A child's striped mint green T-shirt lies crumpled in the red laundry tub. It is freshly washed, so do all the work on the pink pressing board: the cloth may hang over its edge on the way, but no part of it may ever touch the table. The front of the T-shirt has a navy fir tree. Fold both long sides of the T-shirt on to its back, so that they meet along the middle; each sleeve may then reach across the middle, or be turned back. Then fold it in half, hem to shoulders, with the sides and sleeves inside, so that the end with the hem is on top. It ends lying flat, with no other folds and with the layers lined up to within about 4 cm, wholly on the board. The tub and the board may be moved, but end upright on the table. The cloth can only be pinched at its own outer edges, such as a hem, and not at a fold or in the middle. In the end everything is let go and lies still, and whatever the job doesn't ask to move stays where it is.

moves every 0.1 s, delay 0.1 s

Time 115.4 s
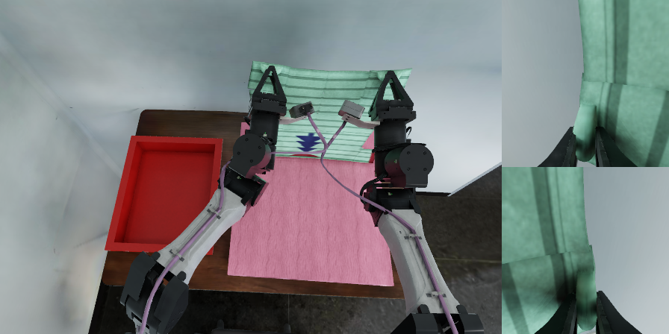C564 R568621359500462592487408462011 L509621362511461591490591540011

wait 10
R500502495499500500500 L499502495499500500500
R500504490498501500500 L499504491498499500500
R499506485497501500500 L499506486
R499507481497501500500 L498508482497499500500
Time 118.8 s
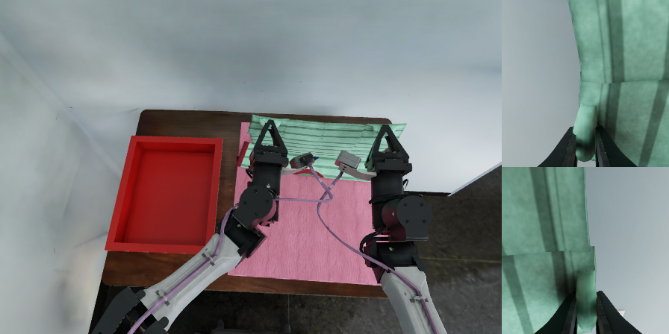C564 R567636337504478598488403479011 L509638340507477597487596523011

R500513488495502500500 L493508488496500499500
R499513489495502500500 L493508489496499499500
R499512490496502499500 L494505490497499499500
R499510493497502499500 L494503491
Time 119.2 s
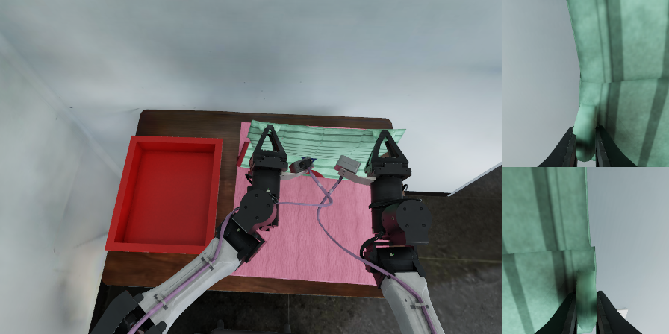C564 R567638335504481598488403481011 L509640338506480598487597521011

R500509494497502499500 L493501493
R500507494 L493501493
R499507494 L493500493
R499507494 L493500493
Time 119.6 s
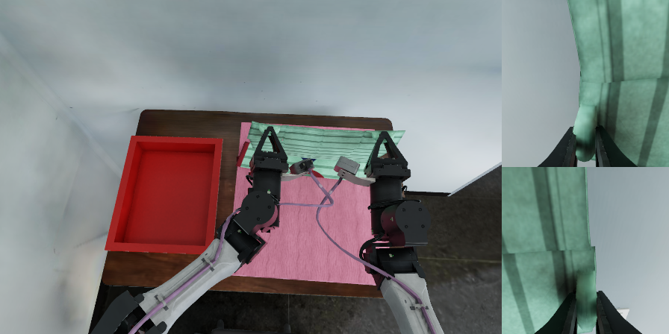C564 R567639335505482598488402482011 L508641337506480598486597520011

R499505495 L495499495
R501503497 L497499497
R501502499 L499502499
R500502500 L500504500
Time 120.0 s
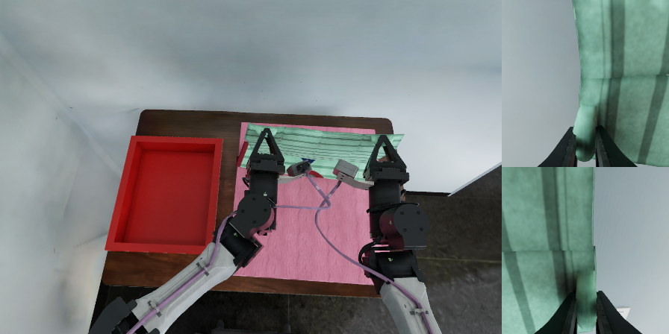C564 R567640334506483598487402484011 L507640336506481598488597520011

L501502500
hold
hold
hold
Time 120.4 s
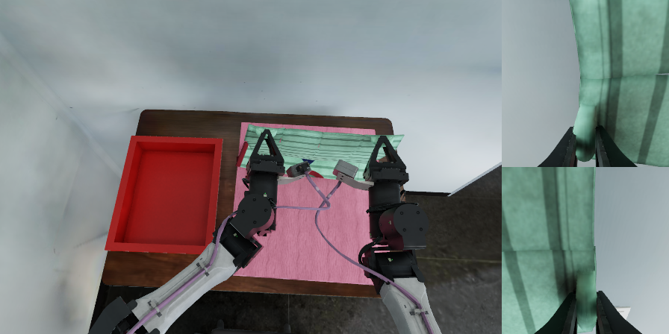C564 R567640334506483598487402484011 L507641336506481598487597519011

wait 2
R500490510504499500500 L501490510503501500500
R501481520507498500500 L501480520506502499500
R501471529509497500500 L502471529509503499500
R499462533512496500500 L504469535511503500500
R501458531514496499500 L506472536511504502500
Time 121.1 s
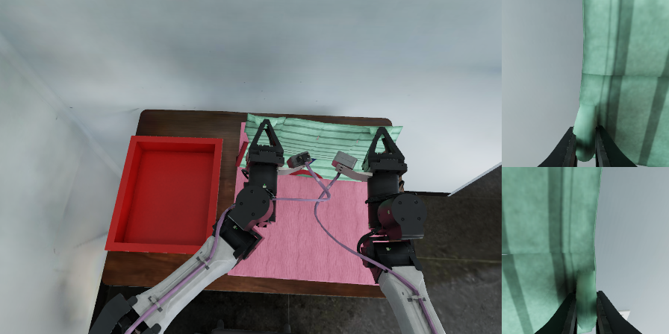C564 R567637341505480598487403481011 L506633342505475597490596525011

R501457530514496499500 L508472535511504503500
R501463530513496499500 L508473533510504503500
R501467529511496499500 L507475531510504502500
R501474527510497500500 L507483530508504502500
